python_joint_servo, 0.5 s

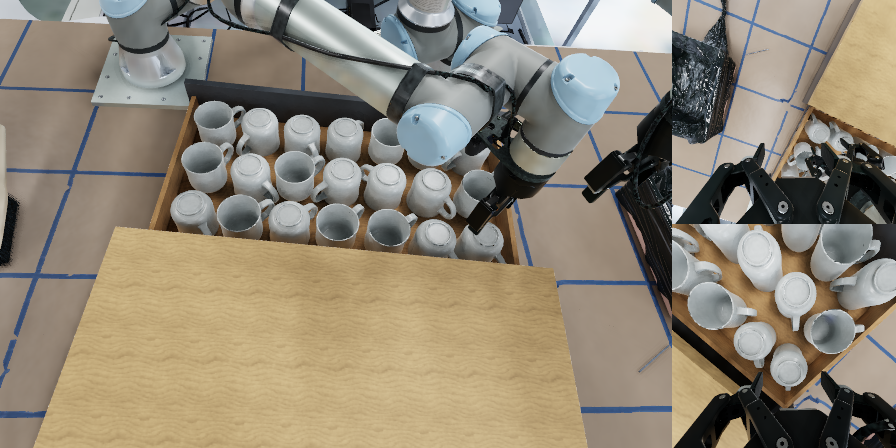R joints 137 -33 33 -91 -91 188, 487 341 141, 1 0 -100, -63 78 -1, 87. L joints -65 -92 -97 -81 90 5, 514 473 275, 0 0 -100, 35 -94 0, 88. Camera 878 14 795, -49 7 -87, 2 100 7
right.servo_j([2.398, -0.575, 0.581, -1.597, -1.594, 3.285])
right.gripper.move(0.087)
left.servo_j([-1.126, -1.607, -1.687, -1.421, 1.566, 0.079])
left.gripper.move(0.088)

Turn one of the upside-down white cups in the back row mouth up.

right.servo_j([2.391, -0.538, 0.518, -1.561, -1.580, 3.304])
